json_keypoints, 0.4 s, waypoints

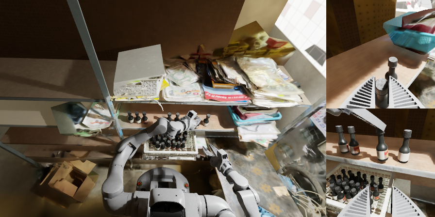R 391 -297 54, 84 27 -47, 31 -95 0, 43. L 573 -234 147, 61 -61 -51, -71 -71 0, 25. Camera -80 31 1075, 62 -1 -79, 2 -100 3
{"right": {"points": [290.5, -328.9, 110.8, 381.6, -266.8, 54.0, 400.7, -326.4, 54.0]}, "left": {"points": [499.6, -161.5, 208.5, 556.8, -250.3, 147.3, 588.5, -218.6, 147.5]}}

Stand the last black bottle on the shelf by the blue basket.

{"right": {"points": [290.7, -329.3, 110.9, 381.4, -266.2, 54.1, 401.1, -327.4, 54.0]}, "left": {"points": [517.1, -180.2, 202.5, 582.5, -261.5, 140.7, 605.7, -235.3, 140.7]}}
